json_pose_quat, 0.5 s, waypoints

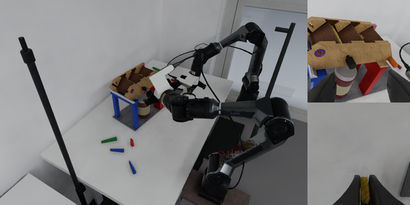R 276 -163 61, 11 0 -99, 99 -5 11, 7. L 305 188 296, 73 -62 -29, -52 -78 34, 50. Camera -27 787 775, 38 -68 -63, -87 -49 0
{"right": {"position": [0.276, -0.163, 0.061], "rotation": [0.040, 0.724, 0.688, 0.039], "gripper": 0.007}, "left": {"position": [0.305, 0.188, 0.296], "rotation": [0.303, 0.793, -0.135, 0.512], "gripper": 0.050}}

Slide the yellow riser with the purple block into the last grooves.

{"right": {"position": [0.343, -0.135, 0.170], "rotation": [0.203, 0.636, 0.677, 0.310], "gripper": 0.000}, "left": {"position": [0.278, 0.130, 0.323], "rotation": [0.486, 0.810, 0.046, 0.326], "gripper": 0.049}}
